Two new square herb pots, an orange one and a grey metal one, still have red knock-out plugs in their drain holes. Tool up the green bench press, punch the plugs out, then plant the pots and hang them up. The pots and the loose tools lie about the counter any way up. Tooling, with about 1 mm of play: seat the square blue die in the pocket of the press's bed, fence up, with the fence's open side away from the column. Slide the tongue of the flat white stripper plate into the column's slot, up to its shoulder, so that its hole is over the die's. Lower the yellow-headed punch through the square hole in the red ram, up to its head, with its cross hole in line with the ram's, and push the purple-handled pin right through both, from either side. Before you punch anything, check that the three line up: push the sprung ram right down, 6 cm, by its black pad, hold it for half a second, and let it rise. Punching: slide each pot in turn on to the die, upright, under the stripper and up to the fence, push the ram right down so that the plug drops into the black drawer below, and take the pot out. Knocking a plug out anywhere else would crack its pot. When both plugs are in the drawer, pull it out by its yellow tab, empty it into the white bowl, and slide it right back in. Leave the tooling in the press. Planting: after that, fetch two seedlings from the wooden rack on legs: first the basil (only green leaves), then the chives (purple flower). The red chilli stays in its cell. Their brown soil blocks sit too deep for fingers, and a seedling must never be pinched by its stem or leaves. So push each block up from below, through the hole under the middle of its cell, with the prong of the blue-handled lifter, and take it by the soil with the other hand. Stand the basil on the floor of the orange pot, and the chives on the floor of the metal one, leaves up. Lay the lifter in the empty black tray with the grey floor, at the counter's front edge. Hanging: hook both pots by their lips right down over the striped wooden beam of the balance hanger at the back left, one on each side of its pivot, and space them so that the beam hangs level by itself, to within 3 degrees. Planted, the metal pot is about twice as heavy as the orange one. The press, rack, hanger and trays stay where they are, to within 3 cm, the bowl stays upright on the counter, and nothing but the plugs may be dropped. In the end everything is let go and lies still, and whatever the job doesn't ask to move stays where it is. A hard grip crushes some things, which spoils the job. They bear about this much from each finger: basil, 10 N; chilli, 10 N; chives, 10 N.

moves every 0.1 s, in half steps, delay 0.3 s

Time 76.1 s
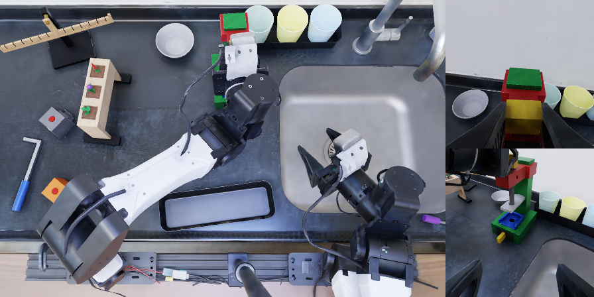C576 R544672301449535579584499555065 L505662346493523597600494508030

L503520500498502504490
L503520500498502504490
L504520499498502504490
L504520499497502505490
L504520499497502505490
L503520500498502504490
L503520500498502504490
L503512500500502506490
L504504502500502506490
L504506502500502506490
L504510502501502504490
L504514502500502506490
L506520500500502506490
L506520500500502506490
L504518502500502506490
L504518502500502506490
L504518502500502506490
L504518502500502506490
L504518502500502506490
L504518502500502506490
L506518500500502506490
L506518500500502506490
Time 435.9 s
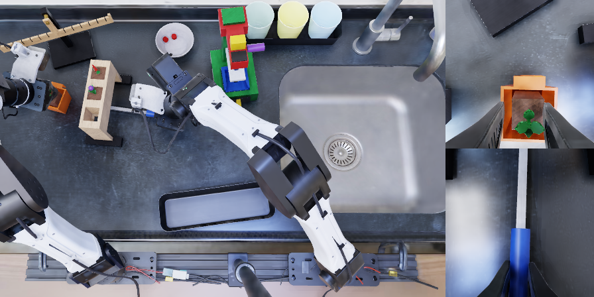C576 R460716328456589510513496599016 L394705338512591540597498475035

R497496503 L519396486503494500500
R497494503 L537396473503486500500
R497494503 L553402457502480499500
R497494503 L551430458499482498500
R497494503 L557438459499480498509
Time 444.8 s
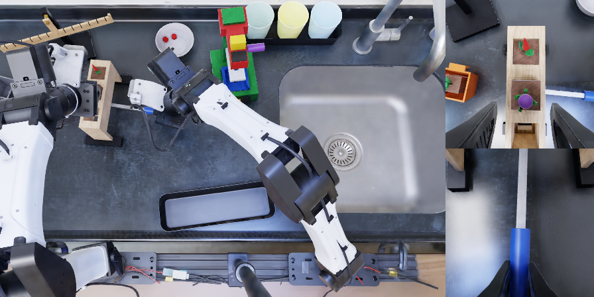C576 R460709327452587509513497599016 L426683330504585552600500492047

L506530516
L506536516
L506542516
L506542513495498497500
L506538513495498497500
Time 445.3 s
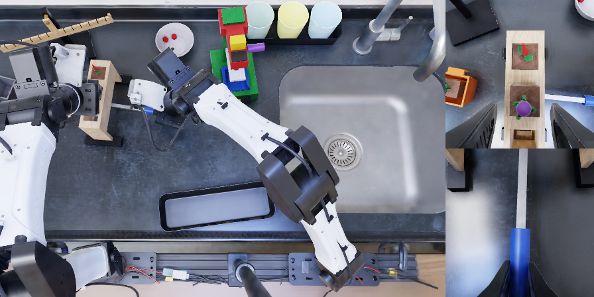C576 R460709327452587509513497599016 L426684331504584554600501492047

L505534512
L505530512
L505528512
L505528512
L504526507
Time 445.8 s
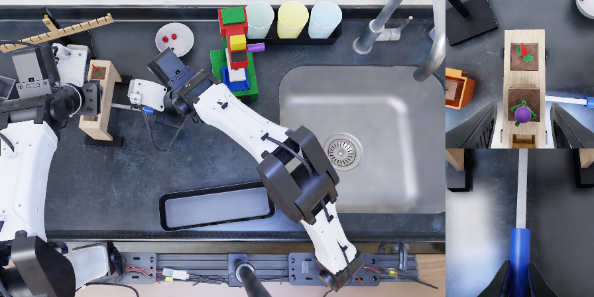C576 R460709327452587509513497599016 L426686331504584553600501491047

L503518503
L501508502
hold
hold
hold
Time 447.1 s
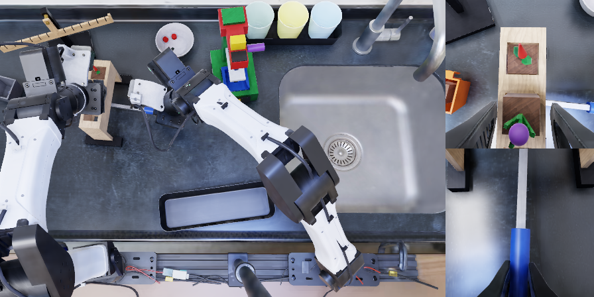C576 R460709327452587509513497599016 L427690333505585552600499493047

L496498501500500500488
L497498500500500500488
L497498500500500500494
hold
hold
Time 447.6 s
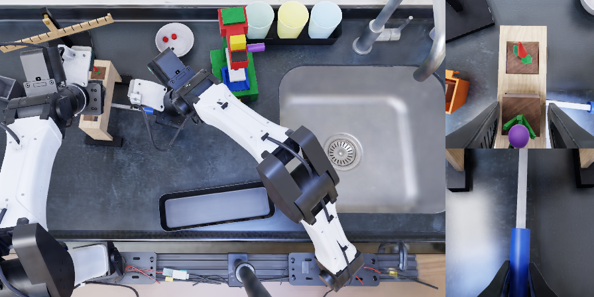C576 R460709327452587509513497599016 L427690333505585552600499493039

hold
L500498500501500502493
L500498500501500502493
hold
hold
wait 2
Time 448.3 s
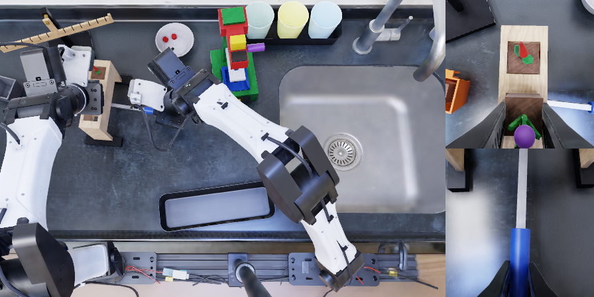C576 R460709327452587509513497599016 L427690333504585552600500493030

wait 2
L499488498
L499478498
L500470497
L500462497
L502454496
L500448497
L502450496
L500450494
L502452493
L502454490
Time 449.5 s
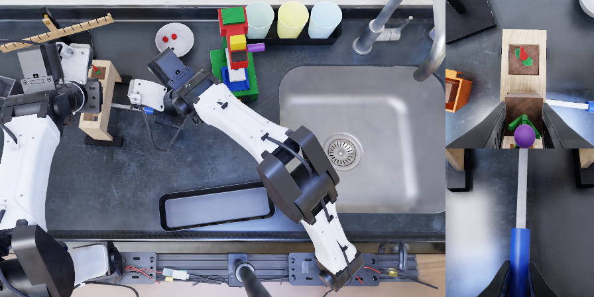C576 R460709327452587509513497599016 L427688333504586552600499493030

L502452490502500499500
L502450490
L500444497
L501444502
L502454499
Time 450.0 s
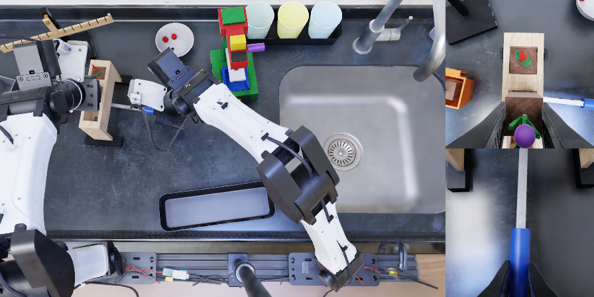C576 R460709327452587509513497599016 L427685333504586551600499493030

L502468496
L502482490
L502482490
L502482493
L503480495
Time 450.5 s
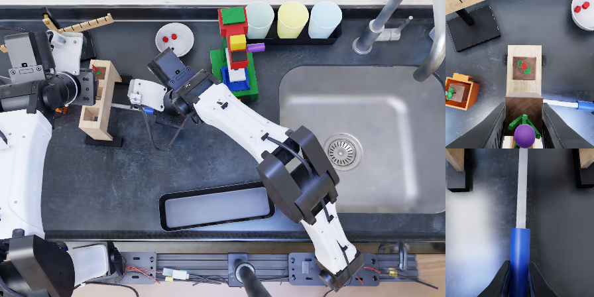C576 R460709327452587509513497599016 L427679334504585552600500493030

L502482496
L502484499
L500492497
L502494499
L502494499
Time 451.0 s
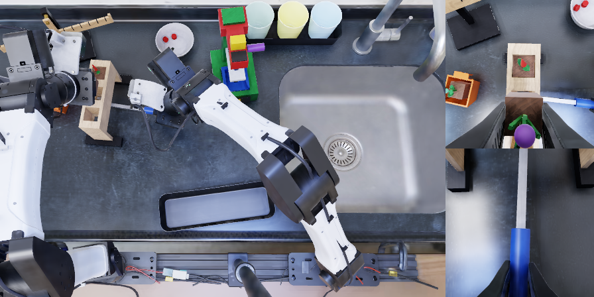C576 R460709327452587509513497599016 L427678333504586552600500493030

L501494502
L501494502
L501496502
hold
hold
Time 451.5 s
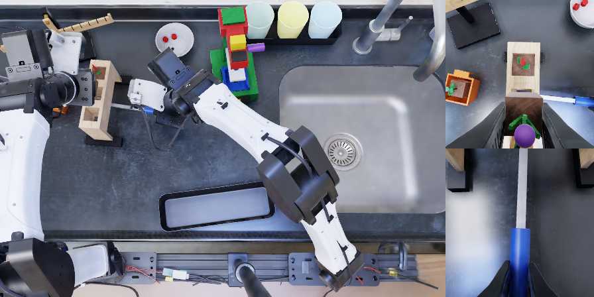C576 R460709327452587509513497599016 L427678333504586551600499493030

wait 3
R498528501500498497490 L485508489494510500500
R500556503498498494490 L470516478486522496500
R503570500498498491490 L447510472485524497500
R512586495494498487490 L435508474485526497500
R515590493493498485490 L460520479485524497500
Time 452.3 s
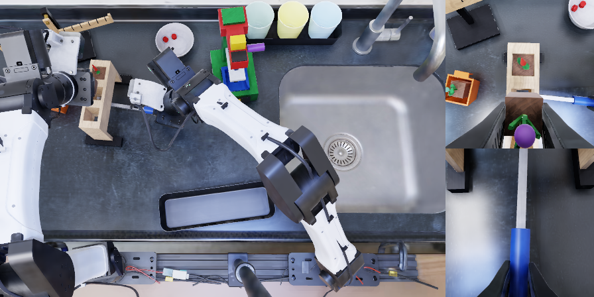C576 R459709328452587510513496599016 L426677332506586551600498492030

R519598489491498484490 L459526483483522496500
R522600486490498482490 L453526485485522495500
R522596486490498482490 L459524493488518495500
R524600485490498482490 L446532499490514495500
R524602485490498482490 L448540508490514495500
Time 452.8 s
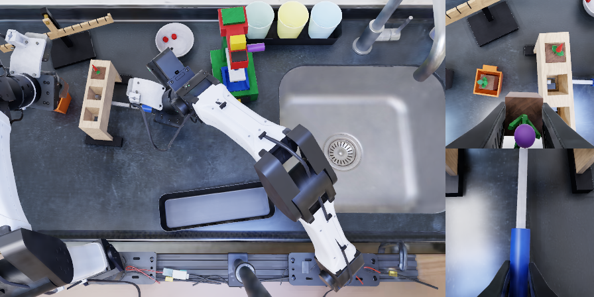C576 R458710329450586511513495599016 L412673329509586550599499485030

R525598483491498484490 L457542511492514494500
R527574485494498487490 L448550516492512494500
R528554486496496490490 L448556519492512491500
R526544488498496491490 L456552520493512492500
R531534487499496493490 L450558519492510491500
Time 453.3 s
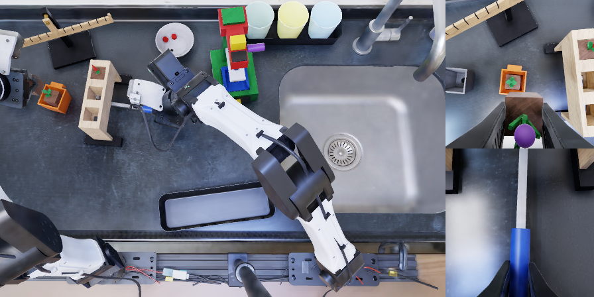C576 R458713329451586511513495599016 L399673330509587549598500482030

R536524487498496494490 L448560519492512491500
R534516487499496496490 L458554518492510491500
R535512488 L454562514491510489500
R538514486 L454566514490510488500
R534518487496496495490 L461560513491510487500
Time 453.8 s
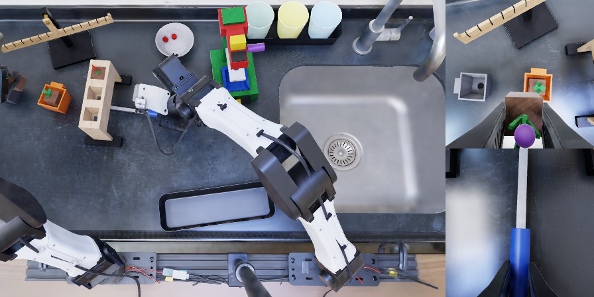C576 R462716328452587510513495599016 L384678336511586550598500479030

R535518488496496495490 L458566513491508487500
R534516487496496495490 L462566512491510487500
R535516483496498495490 L462564514492510488500
R535516483496498495490 L467564510492508488500
R532516485496496495490 L477562504492506488500
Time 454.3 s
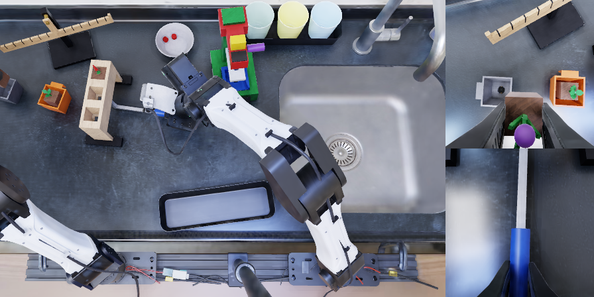C576 R465715328452587511513495599016 L374683339512586550597499478030

R529520485496496495490 L487558503492504488500
R529526485495496494490 L491556502492504488500
R528528481493496492490 L497554503491504489500
R528528481493496492490 L498554501492504491500
R531526478493496492490 L500556500493504492500
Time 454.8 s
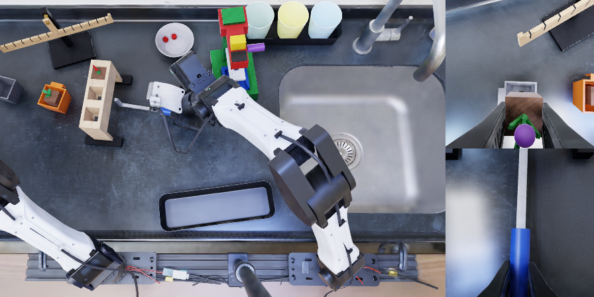C576 R469713328452587512514494599016 L365686342511585551597501477030

R534526478493496492490 L498560501495502494500
R530526479493496492490 L502564499495502494500
R524528479495496494490 L505568496493502492500
R519528479493496492490 L506560495493502492500
R519530479493496492490 L503548497495502494500
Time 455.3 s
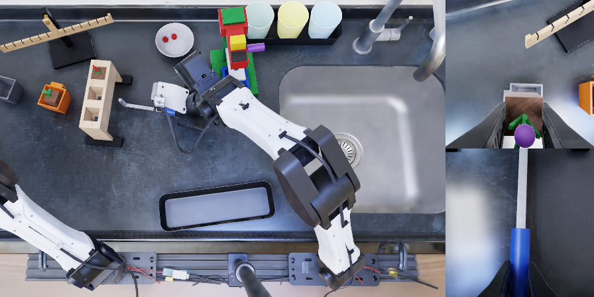C576 R472713328452587512514494599016 L363687343511585552597502477030

R516528481495496494490 L503542497496502495500
R516528481495496494490 L505542496495502494500
R514524483493498495490 L506542495495502494500
R509514489 L506540495495502494500
R506508495 L505536496495502494500
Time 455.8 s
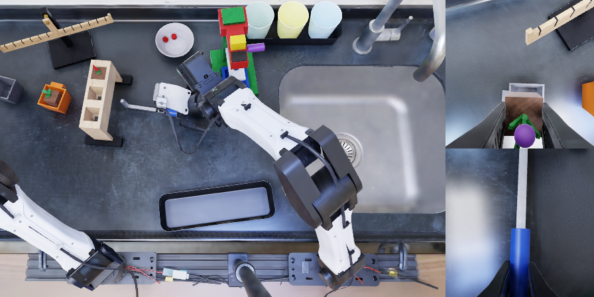C576 R473714327453587511513495599016 L363690343511585551597502477030

R505506496 L504526499
R505506496 L501522502
R503504497 L501520502
R503504497 L503516500
R503504497 L503508500
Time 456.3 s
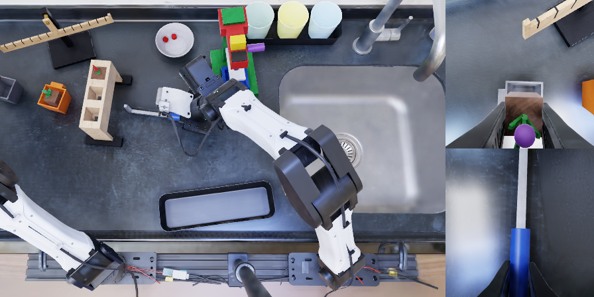C576 R474716326454588509512496599016 L363692343512586550597500476030

hold
hold
hold
R509486492497498497490 L497498505503500503500
R517470486495498497490 L492498509505500506500
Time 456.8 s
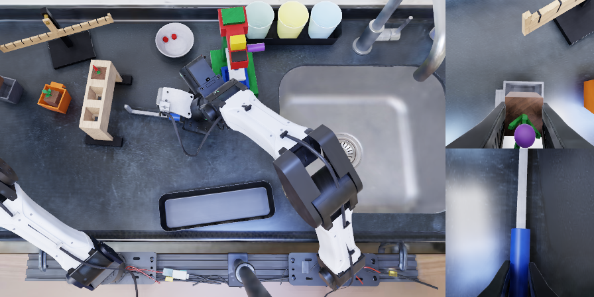C576 R474716326454588509512496599016 L363695343514586549597499476030

R527456474495494497490 L496498511508502506500
R534446466499494498490 L499496511508502506500
R538448446501490502490 L501496510508502506500
R541462425501486502490 L501492510508502506500
R532478433500486500490 L499488508507502508500
R530486431499486498490 L499490508505502506500
R530488431499486498490 L499494508505502506500
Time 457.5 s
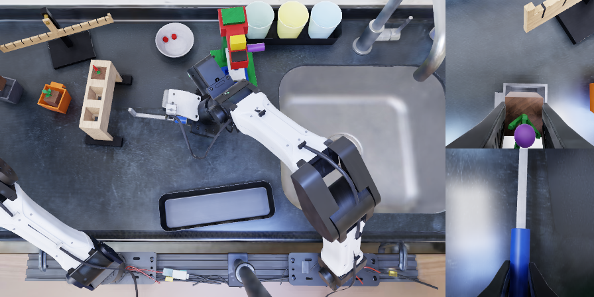C576 R480708320453588508510497599016 L363699343513585550597499475030

R538490419497486497490 L502504506503502503500
R524488439499488498490 L504502505
R523488438499486498490 L502504506
R526492430495486497490 L503510503501500502500
R539496413493486495490 L504518502
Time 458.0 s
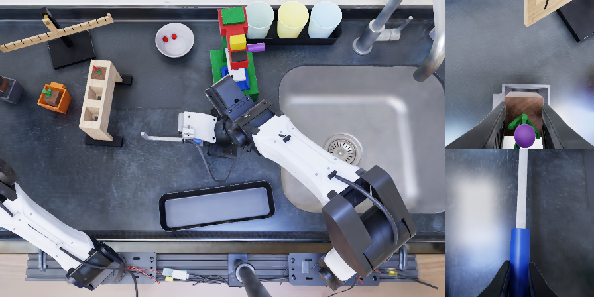C576 R489705307454589504504497600016 L363701343513585551597500475030

R529494427493488495490 L503512503500500500500
R531492428495488497490 L501510504
R532494424495486497490 L500508506
R542496411493484495490 L501514504498500501500
R540490412495484497490 L503514503
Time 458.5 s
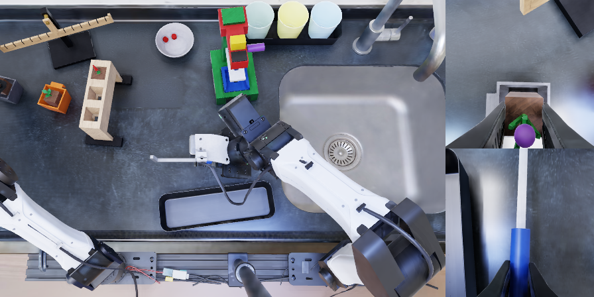C576 R495703296454589502498497600016 L364704343514585551597499475030

R537492420495486497490 L503512503
R530494431495488497490 L503510503
R525498441496490495490 L504510502
R517502456495492494490 L503508503
R517508461496492495490 L504508502
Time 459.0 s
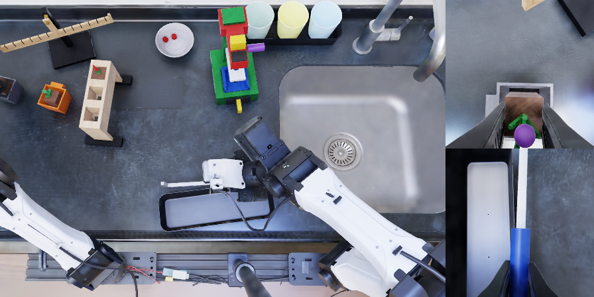C576 R502700283453588499491496600016 L363706343513585551597500475030

R515510466497494497490 L503506503
R515512466497494497490 L501508502
R512508471499494498490 L503508503
R507512481 L503508503
R504520483 L503510500
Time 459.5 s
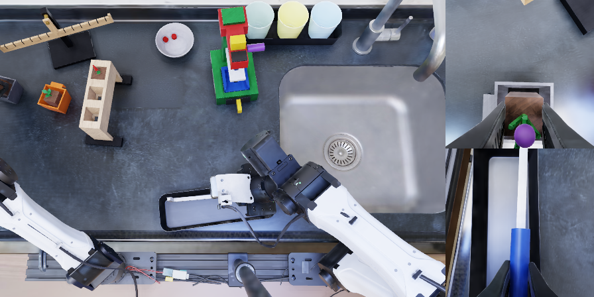C576 R505699276453588498488496599016 L364707343514585551597499475030

R501522489 L503510500
R496516493 L503508503
R493508498 L503504503
R490504501 L501502504
R490504501 L501504502
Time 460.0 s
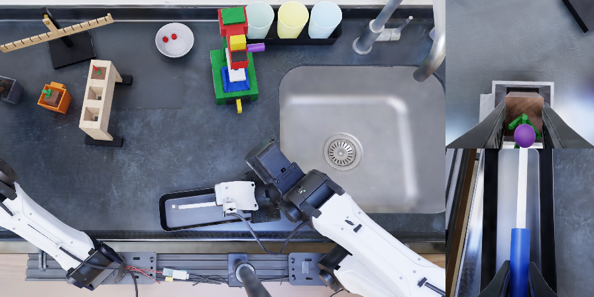C576 R508702273454589497488497599016 L364708343514585550597499475030

R490504501 L503504503
R492504499
R493504498
R494506500
R497506500
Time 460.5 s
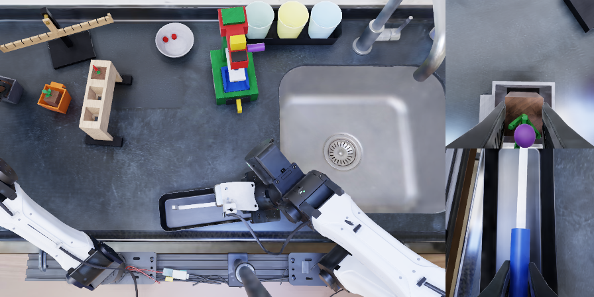C576 R507702273453588497487497599016 L364708343513585551597500475030

hold
hold
hold
hold
L499502498
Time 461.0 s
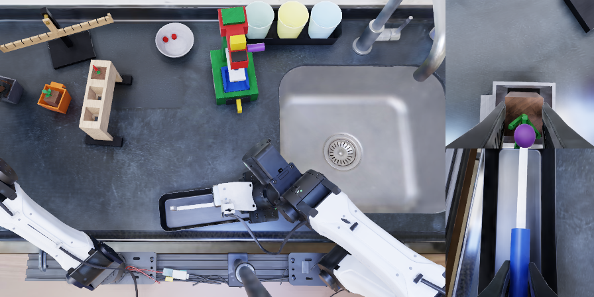C576 R506702273453588496486497599016 L363708343513585551597500475030

L499504498
L500506500
L500506500
hold
hold
L498498501499500498504
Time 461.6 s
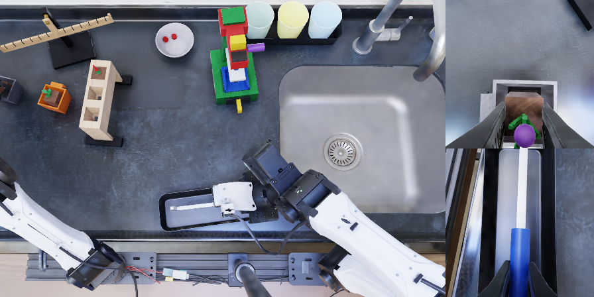C576 R506702273453588496486497599016 L363709342513586550597500475030

hold
hold
L498496501
hold
hold
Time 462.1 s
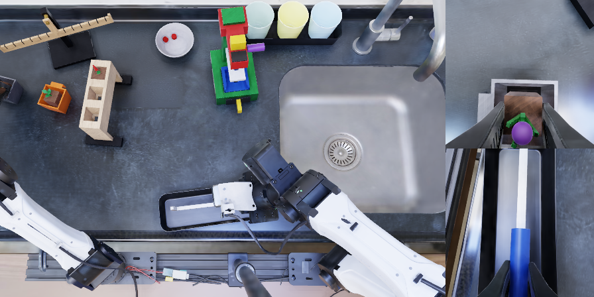C576 R506702273454588496486497599016 L363710342513586550597500475032

hold
hold
hold
hold
R494510505503498503490
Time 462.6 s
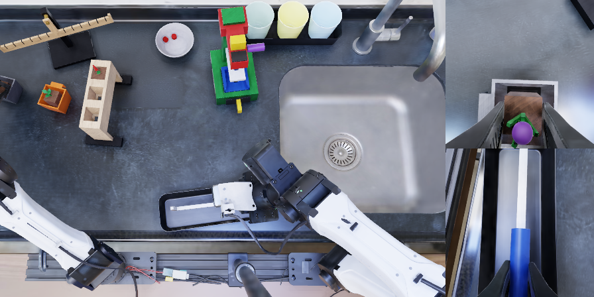C576 R506702273454588496486497599016 L363709343513586550597500475033

R488518510505498506490
R486530512505498506490 L503482500
R488532513507498508490 L502464499
R489530512505498509490 L503448500504500502500
R491528511504498507490 L504438499505500503500
R491524511504498505490 L506434492
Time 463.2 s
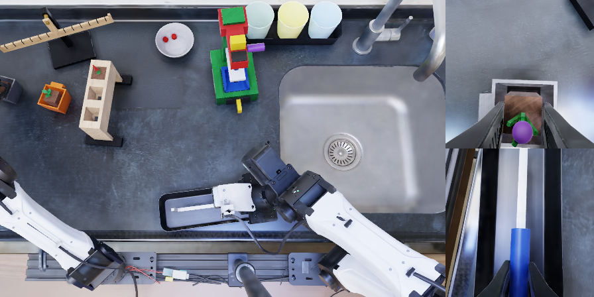C576 R506707273454588496485497599016 L363709343513586550597499475033

R494520511504500505490 L506422492505500503500
R494516511504500505490 L506406492507500505500
R496514511504502505490 L508394491507500505500
R495514510 L505382493507492508500
R498514510 L500376497508486509500
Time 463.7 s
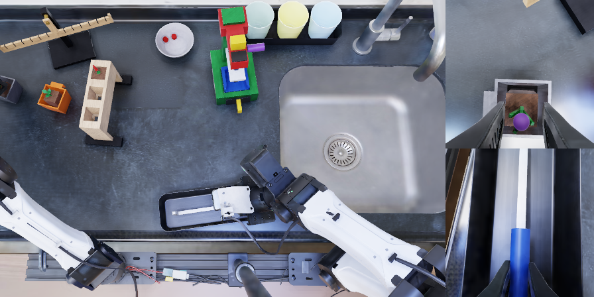C576 R506714272453588494483498599016 L363705343514586549597498475034

R498514510 L494384500509470511507
R498514510501502502490 L490396501511458509507
R497506508 L494414502511448509513
R498502510 L500430503512444508509
R501500507 L500448503514442507513
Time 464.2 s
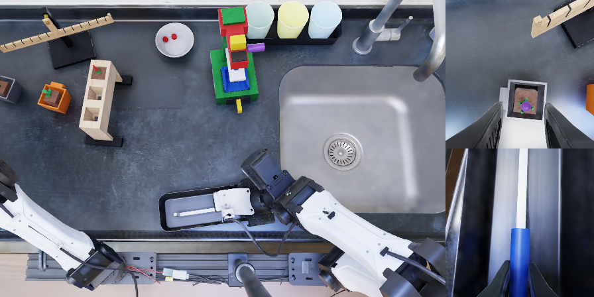C576 R506717272453588494483497599016 L362692343509586550599500483038

R502500509 L495454504515440508509
R502500509 L491454502515438508514
R502500509 L490450504516438510510
R501500507 L491448502516438510514
R501500507 L492448499515438511509
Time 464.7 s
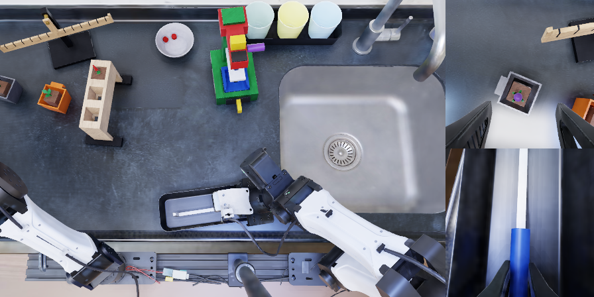C576 R506718272452588494483497598016 L364689341494587549599498515059

R502500506503502500514 L493450498515436511509
R501500504503500500510 L493452495515436511500
R500500503502500499508 L496456490514436509500
L497456487512436511500
L495460485511436509500
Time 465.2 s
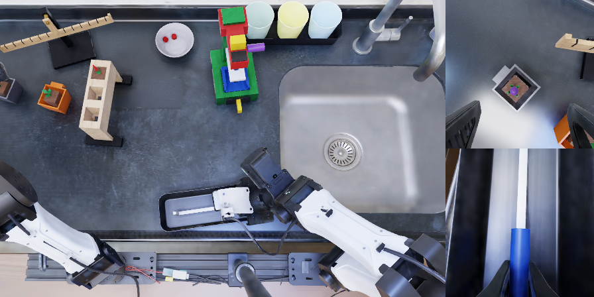C576 R506718273452587495483497599022 L366689341479588543588498547078

L497464484508436509500
L499474480504436507500
L499484480501436507500
L495482488504436507500
L492484494506436510500
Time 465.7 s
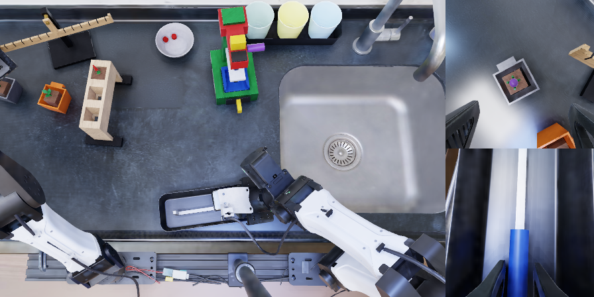C576 R505718273452587495483496599025 L368689340466588533567498574079

L495516488502442509500
L498540483498448507500
L497536481497460505500
L492540488497472505500
L489536494500480506500
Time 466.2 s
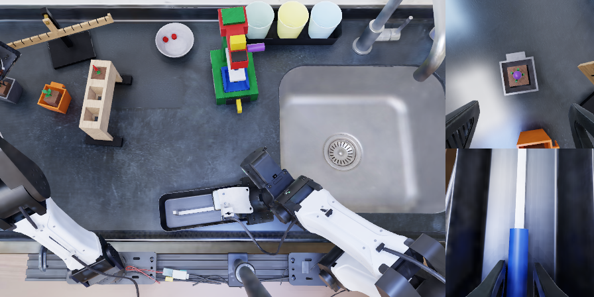C576 R506718273452588495483496599025 L370689340456587521539498592079

L487536498501486507500
L489536502502490509500
L488532505504492510500
L485524505504494510500
L484518503504494510500
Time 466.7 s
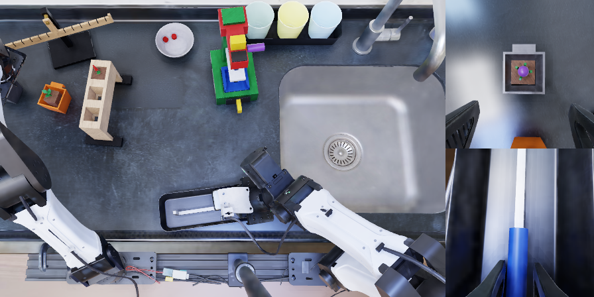C576 R506718273452588495483496599025 L370697339456588514527498596079

L484518500501496510500
L482520497499496508500
L482522494498496507500
L483516493498496507500
L485510495499496508500
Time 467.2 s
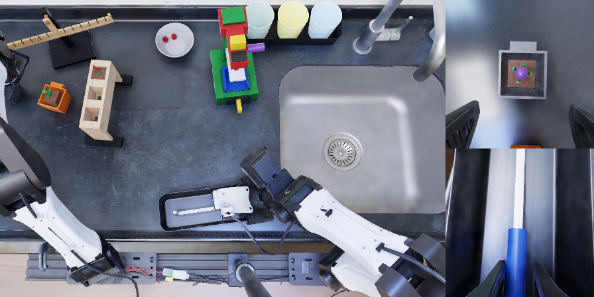C576 R505718273452588496483496599025 L369702340455588514525498597079

L488506495499496508500
L486504493501496510500
L486504493499496508500
L485504492499496508500
L488500495501496507500
L490498498501498507500
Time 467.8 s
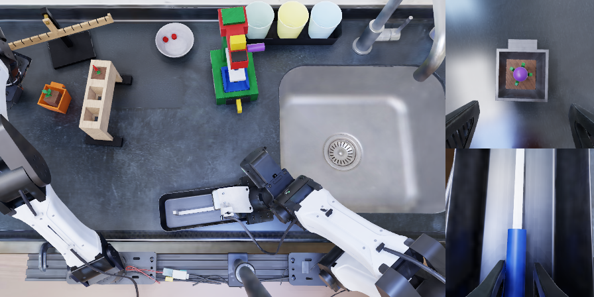C576 R505718274452588496483496599025 L369703340456589513525499597079

L494496500
L496494501
L497494500
L500494500
L502496499
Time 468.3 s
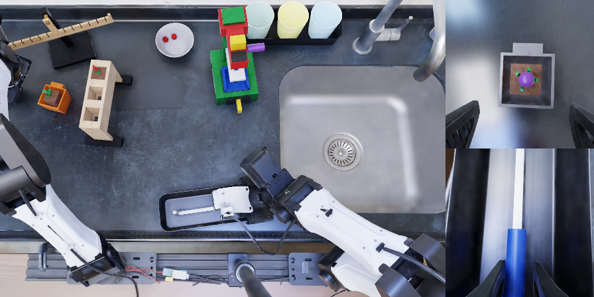C576 R505718274452588496483496599025 L368705339452587512524500597079

L503494500
L502494499
L502494499
L502494499
L503494500
R507486496 L494504508503502500500
R515470493497498500500 L484514519506506500500
R521456490496498498500 L480524520506504500500
R525446489 L478538517
R521436487 L478548508
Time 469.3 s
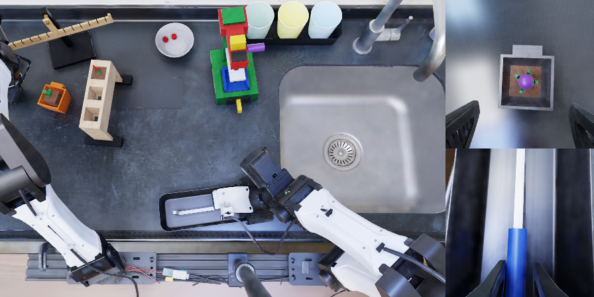C576 R506717273453588495483497599025 L368704340452587513524499597079

R515430484 L479558503496502495500
R497422497495506507500 L483558499495502494500
R485420507496514514500 L486554499495500494500
R490446504495512512500 L490544501495502494500
R478454517497516518500 L494536502496502495500
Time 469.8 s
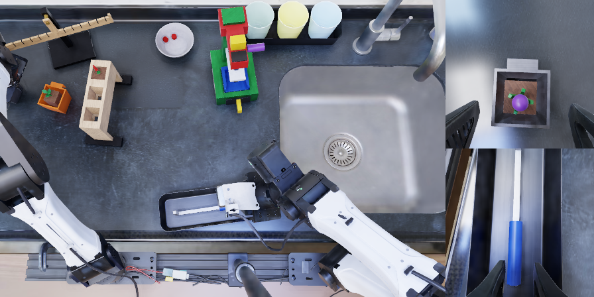C576 R508706275453588497484495599025 L364707341450585515524497597079

R465458533501518526500 L495532504498502494500
R457454542505520530500 L495526504
R445446558507524536500 L495526504
R436440569508528540500 L495526504
R429432577510532545511 L497522505
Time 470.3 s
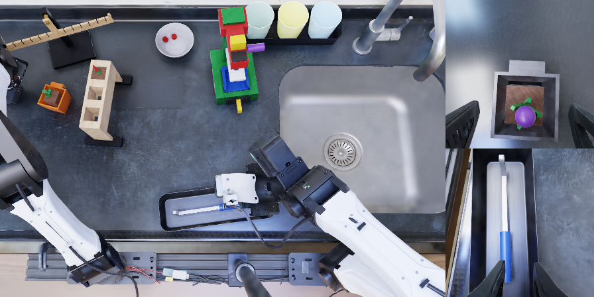C576 R506698278448585501493495600025 L363709341450586513524499597079

R428428581508536546511 L498512507
R443440563507526539507 L499500508
R444436567510528539518 L499492508
R445434574513532539517 L498492507
R453442562512526532509 L498492504
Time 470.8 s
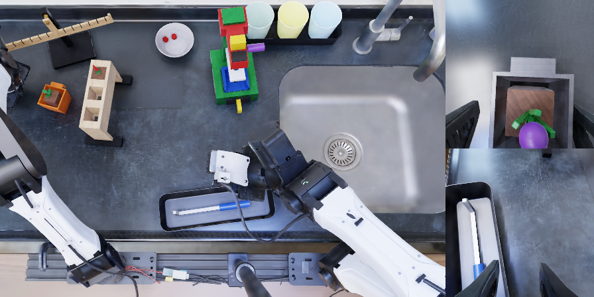C576 R497690289435574515514493599036 L363714340452587512524500597079

R452438570512530535518 L498492504501500502495
R447430573513534539518 L498496501501500502495
R438426578513536542527 L500496500500500500491
R435424578514536544519 L500498500500500500493
R443442565512530538515 L502498499498500501491
